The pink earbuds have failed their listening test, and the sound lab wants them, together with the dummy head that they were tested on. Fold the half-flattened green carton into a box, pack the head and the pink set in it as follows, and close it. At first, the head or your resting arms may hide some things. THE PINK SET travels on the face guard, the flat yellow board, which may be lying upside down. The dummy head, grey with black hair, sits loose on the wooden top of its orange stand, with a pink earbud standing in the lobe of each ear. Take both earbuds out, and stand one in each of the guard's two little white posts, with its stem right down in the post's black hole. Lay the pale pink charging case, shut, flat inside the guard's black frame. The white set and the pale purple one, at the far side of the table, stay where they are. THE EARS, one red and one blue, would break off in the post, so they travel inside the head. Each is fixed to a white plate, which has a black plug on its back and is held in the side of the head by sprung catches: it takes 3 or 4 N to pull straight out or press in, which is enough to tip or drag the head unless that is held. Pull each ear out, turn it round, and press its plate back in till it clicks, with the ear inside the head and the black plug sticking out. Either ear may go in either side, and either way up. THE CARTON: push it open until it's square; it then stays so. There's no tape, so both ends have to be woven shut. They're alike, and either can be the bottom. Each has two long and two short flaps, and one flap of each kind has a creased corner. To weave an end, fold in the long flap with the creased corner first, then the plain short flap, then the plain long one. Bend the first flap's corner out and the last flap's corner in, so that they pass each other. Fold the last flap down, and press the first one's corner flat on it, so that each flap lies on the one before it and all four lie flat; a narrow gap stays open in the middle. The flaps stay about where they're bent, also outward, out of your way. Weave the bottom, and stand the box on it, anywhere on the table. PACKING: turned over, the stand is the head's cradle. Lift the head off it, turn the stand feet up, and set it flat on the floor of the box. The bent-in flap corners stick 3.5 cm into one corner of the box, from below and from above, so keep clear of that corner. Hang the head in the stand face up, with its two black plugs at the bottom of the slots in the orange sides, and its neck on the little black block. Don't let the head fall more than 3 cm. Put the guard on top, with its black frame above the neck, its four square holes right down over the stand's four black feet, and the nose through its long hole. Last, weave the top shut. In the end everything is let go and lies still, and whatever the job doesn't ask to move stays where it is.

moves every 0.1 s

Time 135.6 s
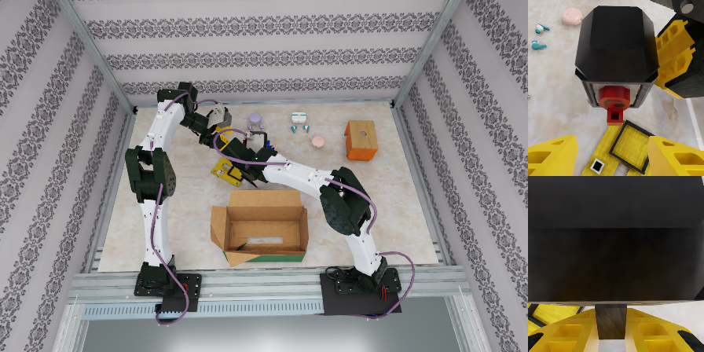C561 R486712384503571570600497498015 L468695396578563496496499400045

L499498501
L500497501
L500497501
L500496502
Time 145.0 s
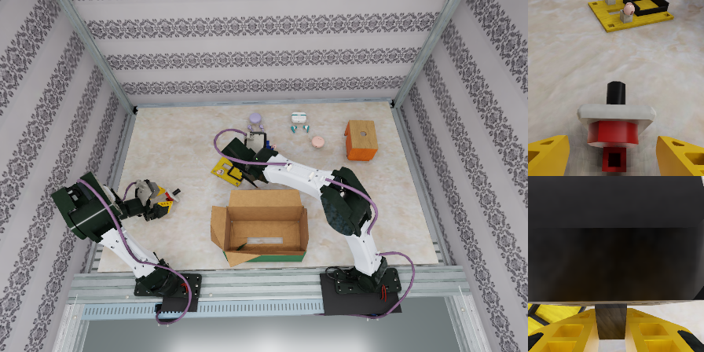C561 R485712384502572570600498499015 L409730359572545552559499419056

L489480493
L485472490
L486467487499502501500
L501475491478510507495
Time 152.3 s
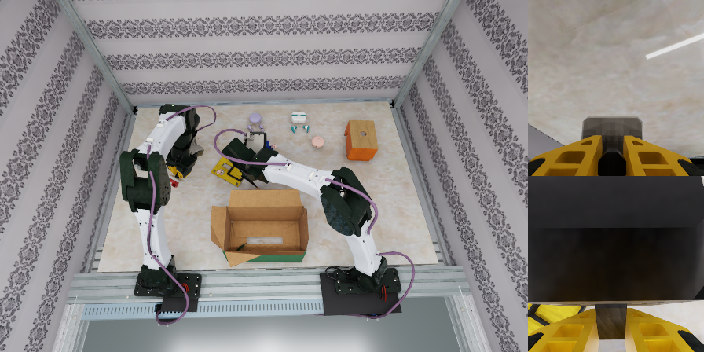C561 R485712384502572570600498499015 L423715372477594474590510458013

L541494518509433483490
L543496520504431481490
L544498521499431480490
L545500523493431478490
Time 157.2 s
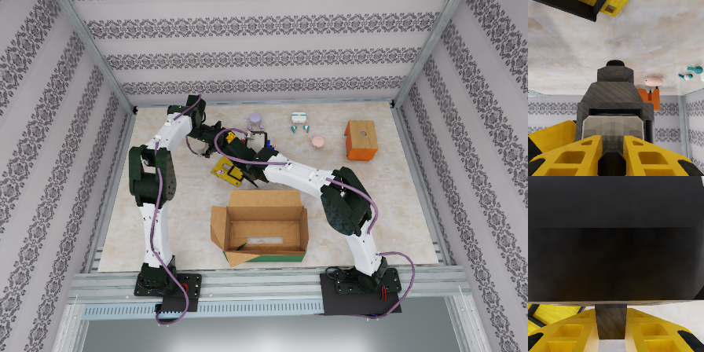C561 R486712384502571570600498499015 L471708394581559499502499600013

L498504501
L498504501
L498504501
L499504500
L499504500
L499504500
L499504500
L500504500
L500504500
L500504500499500502490
L500505501
L500505501499500504490
L500505502499500505490
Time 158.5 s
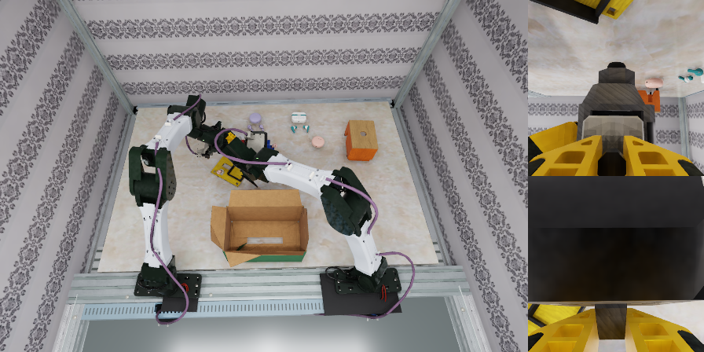C561 R486712384502571570600498499015 L471708394580560499501500600013

L500505503500500505490
L501505503500500505490
L504506502499500504490
L507505502499500503490
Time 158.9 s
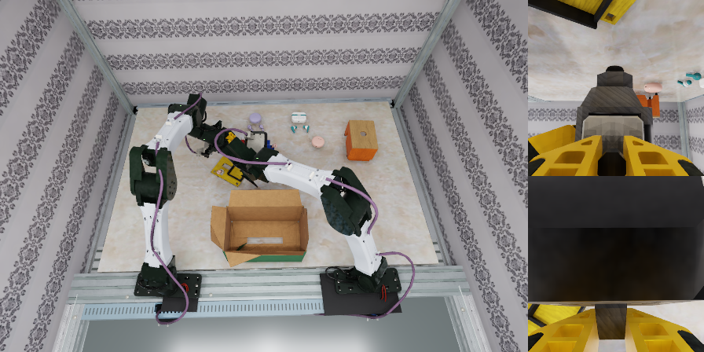C561 R486712384502572570600498499015 L471709394578562499502499600013

L509504501
L510504501
L510503503
L510503504
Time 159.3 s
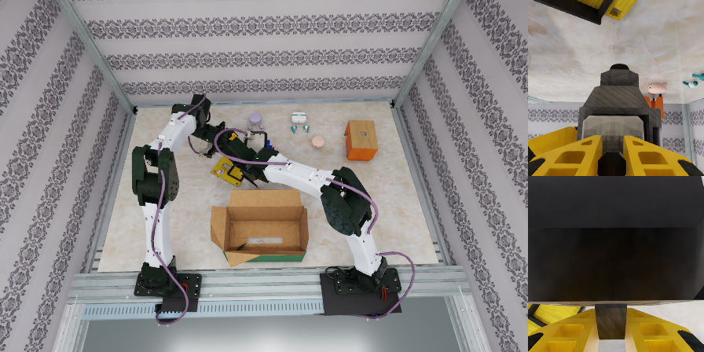C561 R486712384502572570600498499015 L474709393578563497503501600013

R495499499500499501490 L511501504501500500490
R490498498500498503490 L513499504501501499490
R485497497500496504490 L516498503502502497490
R480496496500495506490 L519496502502502496490
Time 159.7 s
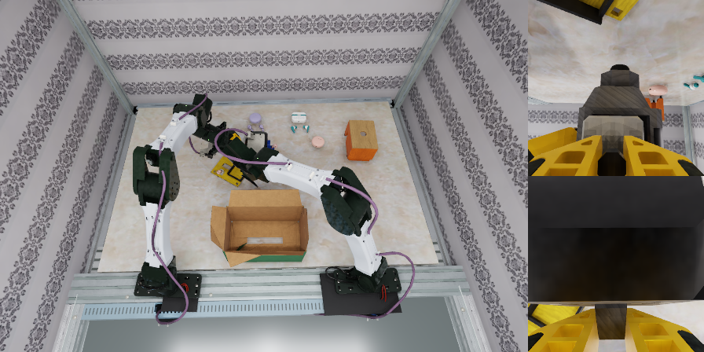C561 R486712384503572570600498499015 L474709393577564497503501600013

R475495495501494508490 L523495500502503495490
R470494494501492509490 L526493498501504494490
R470494495501492509490 L525493498501504494490
R470493495501492509490 L524493499502504494490
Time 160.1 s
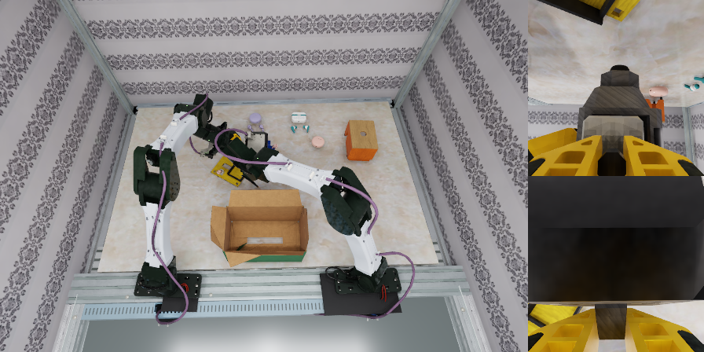C561 R486712384503572569600497499015 L474710393576564497503501600013

R469493495501492510490 L524493499501503493490
R469493495501492510490 L524493499501503493490
R469493495501492510490 L524493498501504493490
R469493495501492509490 L524493499502504493490
R476494497501495507490 L519494500502503495490
R481494498502496506490 L516496501502502495490
R484495499502497505490 L513497502502501496490
R487496499501497504490 L511497503502501497490
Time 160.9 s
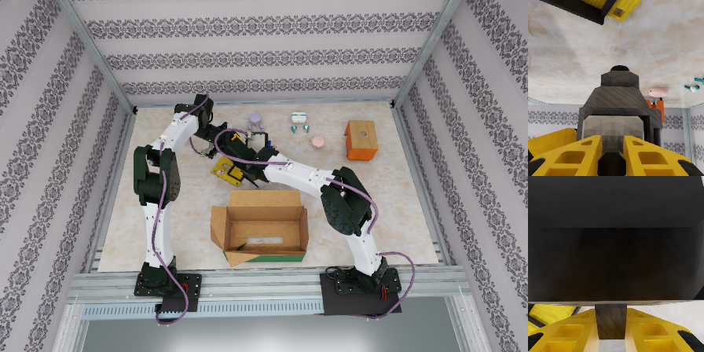C561 R486712384503572569600497498015 L475710393576565497502502600013

R489496500501498504490 L510498504502501497490
R492497500501499503490 L508499504502500498490
R495498500501500502490 L506500505
R497498501501500501490 L504500506502500499490
R498498501 L504500506
R497498501 L504501506
R497498501 L504500505
R497498501 L504500505
R497498501 L504500505
R497498501 L504500505
R497498501 L504500505
R497498501 L504500505
R497498501 L503499503
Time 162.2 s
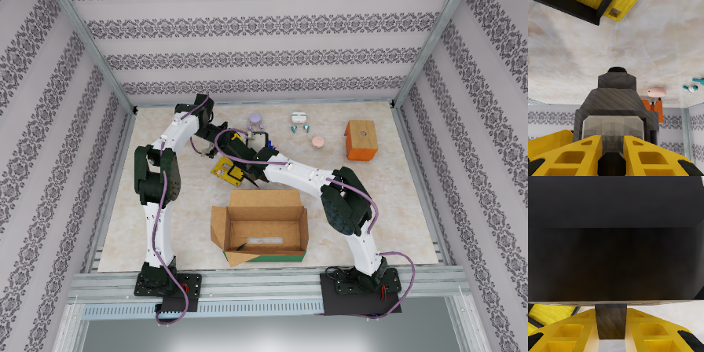C561 R487712384503572569600497498015 L475710394576564498502501600014

R497498501 L503499502
R497499500
L497500500
L495500500
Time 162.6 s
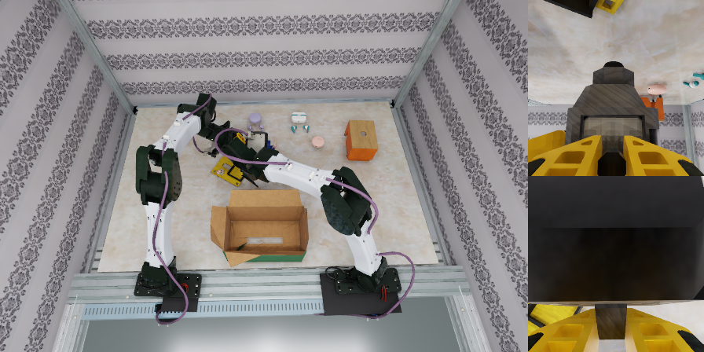C561 R486712384503572569600498499015 L477710394577564498503499600014

L495500500
L495500500
L496500499
L497500499
L498500499
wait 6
L500500500500500500514
L500500500
hold
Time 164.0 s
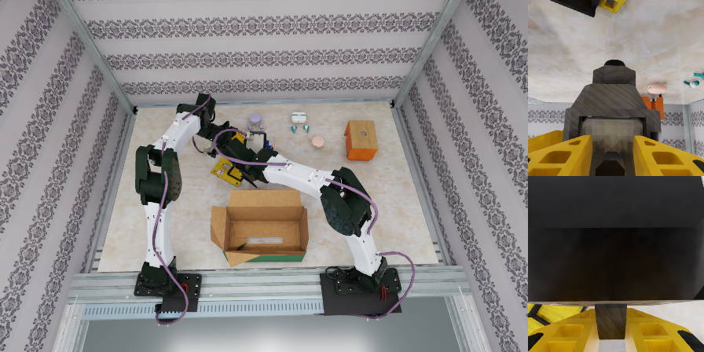C561 R485712384502571570600499499015 L477710394577563498503500600026

R504501501 L499501500500500501490
R504501501 L500501501501500501489
R504501501 L500501500500500501494
R504501501
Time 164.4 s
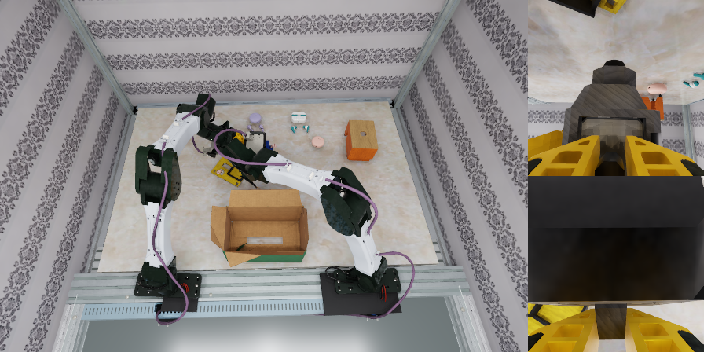C561 R485712384501571570600499499015 L477710394577563498503500600016

R504501501
R504501501
R504501501 L499501501500499501516
R504501501 L499501501500499501516
R504501501 L499501501500500501508
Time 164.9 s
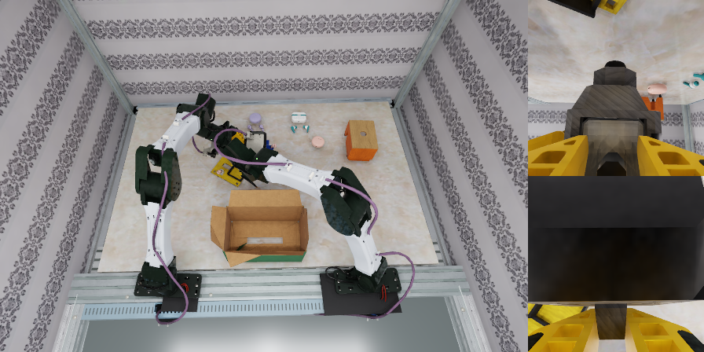C561 R485712384502571570600499499015 L477710394577563498503500600031

R503501500
R503501500
R503501500
R502502499 L488497500
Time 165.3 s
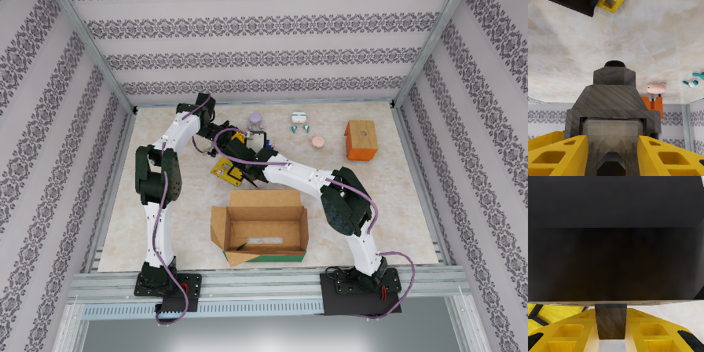C561 R485711384502571570600499499015 L477709394577563498503500600031

R502502499 L476493500
R502502499 L466489500
R502502499 L460489499500500500500
R516499497492489490490 L472487495512514501500
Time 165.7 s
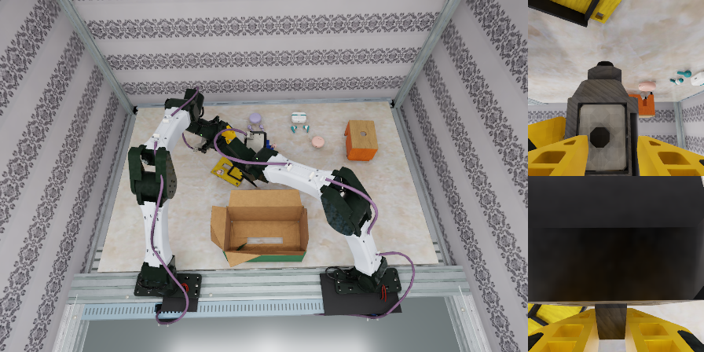C561 R485712384502572570600497500015 L467705397577564501501496600031

R531496495484479482490 L487484491525527501500
R540493493478469477490 L499481489536539501500
R545485493476463477490 L502482486541544502500
R540478490476458481490 L503486485544548502500
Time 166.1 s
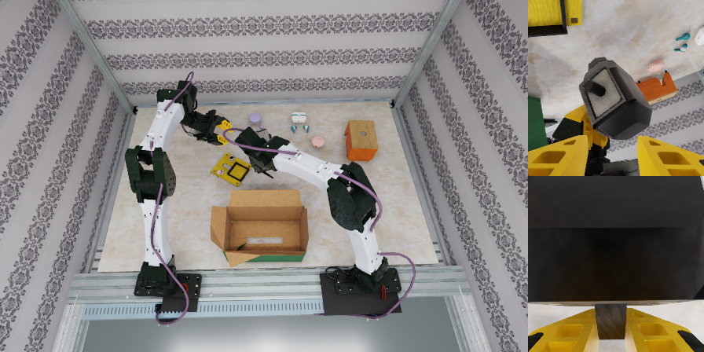C561 R498715384504585553593478528015 L465698398576565500532462587031

R532478485475453485490 L503489483544549503500
R526483481475450490490 L503491483545550502500
R524489478473448493490 L502492484545550502500
R521494477474446498490 L502493489546550502500
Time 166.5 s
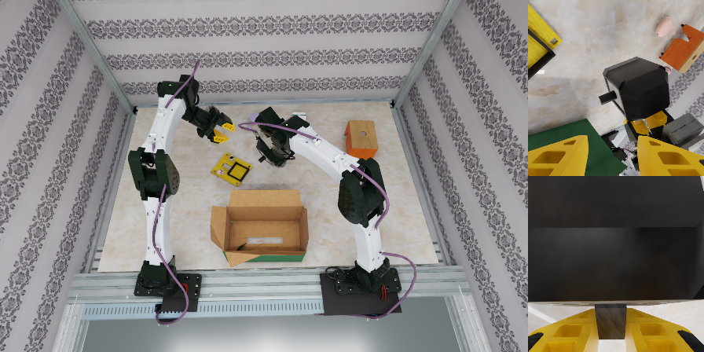C561 R509710383497595532569479569015 L467692397574567496563433538031

R517496477474445502490 L503494494548549501500
R510504476475444508490 L504496497549548501500
R505512475475444511490 L504497499549547501500
R499520473476444516490 L504496498550548501500
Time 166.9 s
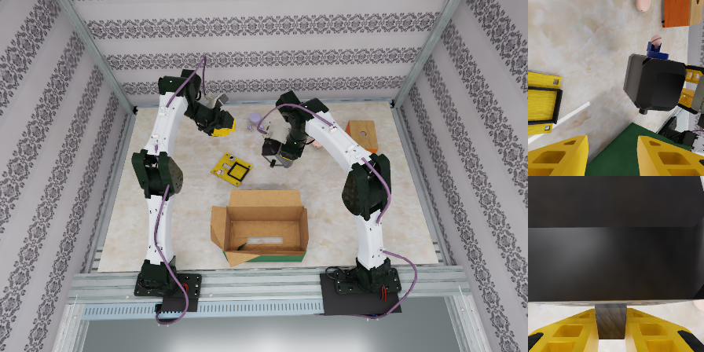C561 R517707383484598512527493596015 L468689399572570497567430474031

R495522471477444521490 L503495497550549502500
R489519470481445528490 L503496495549549503500
R484515471484447533490 L504495495550550503500
R477513471488449537490 L504497495549550503495
